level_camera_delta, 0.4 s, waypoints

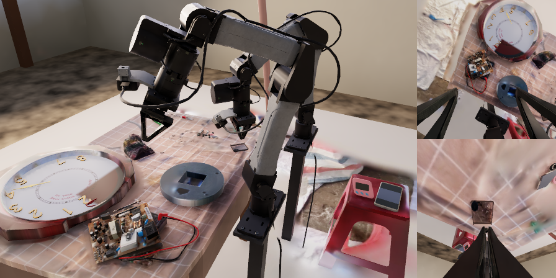R 113 595 1067, 4 100 2, -31 0 95, 7. L -131 348 676, -46 89 0, -2 -2 100, 98. Camera 644, 0 50 87, 100 1 0

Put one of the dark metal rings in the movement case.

R504507492498508505497 L500500500
